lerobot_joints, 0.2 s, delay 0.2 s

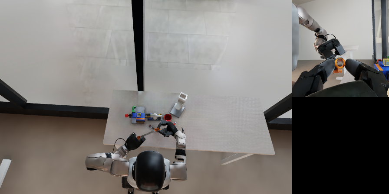R joints -12 -9 -7 9 7 19 46, 268 -50 159, -26 93 24, 95 29 -8, 18, tips -11 70 127, -11 96 125, -47 42 59. L joints -17 64 -79 -29 67 35 36, 208 73 108, 52 -23 -82, 32 -84 44, 15, tips 5 73 123, 6 94 129, 45 42 56. Camera -99 14 1254, 48 3 -88, 6 -100 1
{"right_j1.pos": -11.5, "right_j2.pos": -8.7, "right_j3.pos": -7.4, "right_j4.pos": 8.8, "right_j5.pos": 7.5, "right_j6.pos": 19.1, "right_j7.pos": 46.5, "right_grip.pos": 18, "right_thumb_x.pos": -10.9, "right_thumb_y.pos": 70.2, "right_thumb_z.pos": 126.9, "right_index_x.pos": -11.1, "right_index_y.pos": 96.3, "right_index_z.pos": 124.6, "right_middle_x.pos": -47.4, "right_middle_y.pos": 41.9, "right_middle_z.pos": 59.0, "left_j1.pos": -17.5, "left_j2.pos": 64.1, "left_j3.pos": -79.4, "left_j4.pos": -29.0, "left_j5.pos": 67.2, "left_j6.pos": 35.4, "left_j7.pos": 36.1, "left_grip.pos": 16, "left_thumb_x.pos": 4.9, "left_thumb_y.pos": 72.5, "left_thumb_z.pos": 122.7, "left_index_x.pos": 6.2, "left_index_y.pos": 94.4, "left_index_z.pos": 128.7, "left_middle_x.pos": 45.1, "left_middle_y.pos": 41.8, "left_middle_z.pos": 55.6}

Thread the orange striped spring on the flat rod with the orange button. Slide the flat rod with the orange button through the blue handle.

{"right_j1.pos": -10.7, "right_j2.pos": -7.5, "right_j3.pos": -6.0, "right_j4.pos": 8.3, "right_j5.pos": 6.2, "right_j6.pos": 18.2, "right_j7.pos": 45.2, "right_grip.pos": 0, "right_thumb_x.pos": -10.9, "right_thumb_y.pos": 70.2, "right_thumb_z.pos": 126.9, "right_index_x.pos": -11.2, "right_index_y.pos": 96.6, "right_index_z.pos": 124.7, "right_middle_x.pos": -47.4, "right_middle_y.pos": 41.9, "right_middle_z.pos": 59.0, "left_j1.pos": -17.5, "left_j2.pos": 64.1, "left_j3.pos": -79.4, "left_j4.pos": -29.0, "left_j5.pos": 67.2, "left_j6.pos": 35.4, "left_j7.pos": 36.1, "left_grip.pos": 0, "left_thumb_x.pos": 4.9, "left_thumb_y.pos": 72.6, "left_thumb_z.pos": 122.7, "left_index_x.pos": 6.3, "left_index_y.pos": 94.7, "left_index_z.pos": 128.8, "left_middle_x.pos": 45.1, "left_middle_y.pos": 41.8, "left_middle_z.pos": 55.5}
